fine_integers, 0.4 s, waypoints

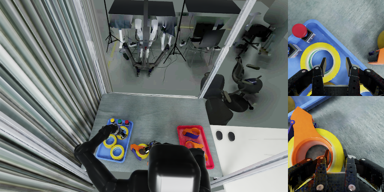R 364 57 35, 25 48 -84, 78 -61 -11, 32. L 451 255 93, 26 -34 -90, -78 -62 1, 47. Camera -67 69 1284, 62 3 -78, 6 -100 2
36398,5737,3472,-24730,-11536,-6372,3186,45143,25463,9268,25972,-12509,5821,4685

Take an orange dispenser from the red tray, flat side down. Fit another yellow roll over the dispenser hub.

36337,5414,5490,-24751,-11290,-6347,4656,45168,25466,9288,25971,-12514,5834,4738
